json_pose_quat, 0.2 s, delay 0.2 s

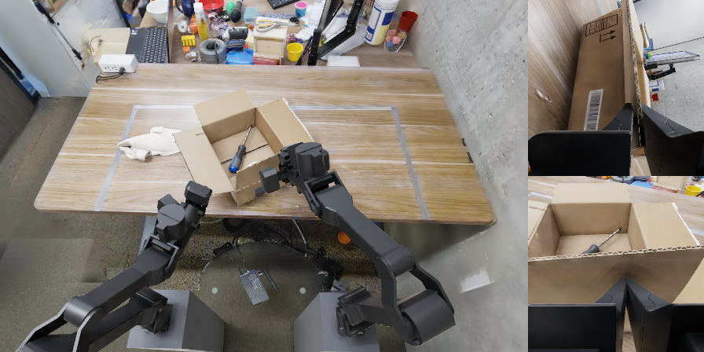R 380 -79 185, 78 35 -51, 41 -91 0, 0. L 308 144 140, 94 -23 -26, 18 -33 93, 3. Camera -83 -30 854, 53 1 -85, 2 -100 0
{"right": {"position": [0.380, -0.079, 0.185], "rotation": [0.100, -0.851, -0.182, -0.482], "gripper": 0.000}, "left": {"position": [0.308, 0.144, 0.140], "rotation": [0.419, 0.687, 0.400, 0.438], "gripper": 0.003}}

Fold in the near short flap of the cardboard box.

{"right": {"position": [0.430, -0.057, 0.140], "rotation": [0.101, -0.871, -0.215, -0.429]}, "left": {"rotation": [0.420, 0.687, 0.399, 0.438], "gripper": 0.000}}
